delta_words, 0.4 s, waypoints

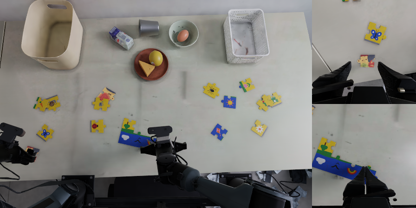R 27 797 25, -4 92 38, 100 0 9, 0. L -500 783 -14, -7 100 4, 95 8 -31, 79. Camera 834, 0 98 21, 100 0 0

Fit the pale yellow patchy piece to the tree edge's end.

R right 3 down 7 near 24 ccw 1 L left 3 down 13 near 7 tipnear 2 cw 1 tipright 3 close 1
